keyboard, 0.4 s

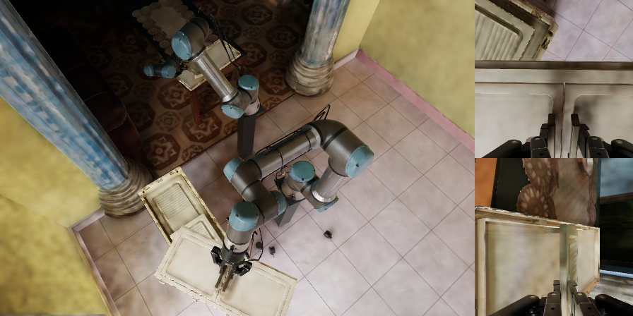R -351 1570 1494, 59 55 58, 39 -83 39, 12. L -33 1086 126, -17 91 -39, 91 0 -41, 37. Camera 2162, 0 89 46, 100 0 0

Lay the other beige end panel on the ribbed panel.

R> a8 r80 s13 i4 q3 l3 x12 L> x37
